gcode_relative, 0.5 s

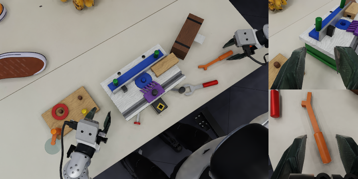R 223 -330 48, 27 55 -79, 90 -44 0, 42. L 294 142 137, 55 -76 -33, -81 -58 0, 38. Camera 164 128 771, 20 -15 -97, -59 -81 1

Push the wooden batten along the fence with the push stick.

T1 G91 G1 X0.4 Y-0.4 Z-19.0 A-0.1 B-0.1 C2.7 S41.5
T2 G91 G1 X0.0 Y0.0 Z0.0 A0.0 B0.0 C0.0 S38.3
